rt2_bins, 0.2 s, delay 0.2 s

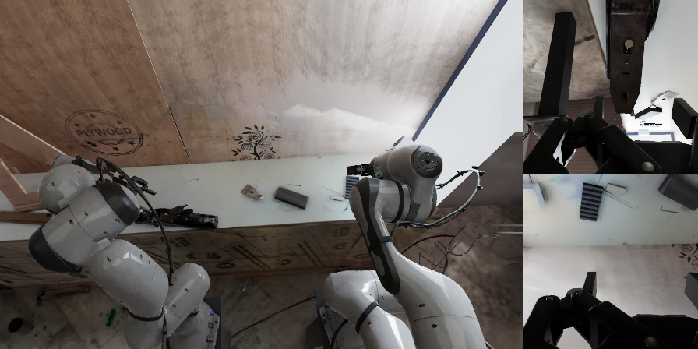R 351 -331 390, 49 2 -87, 2 100 3, 89. L 412 430 155, -11 -71 -70, 99 -17 1, 73. Camera -154 20 1229, 52 -2 -85, -6 -100 -2

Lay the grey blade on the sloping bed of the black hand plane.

0 128 128 128 128 128 128 0 128 128 128 128 128 128 47
